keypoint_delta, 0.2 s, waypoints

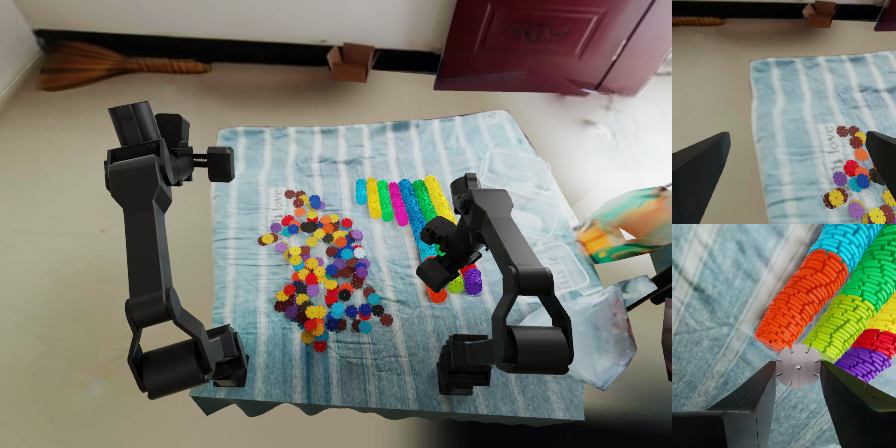R 248 768 381, -1 100 -1, 78 2 62, 25. L -272 562 525, 5 63 78, 100 -1 -5, 86. Camera 862, 0 83 55, 100 0 0

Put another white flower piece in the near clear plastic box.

R568490503501500508501500493 L500500500
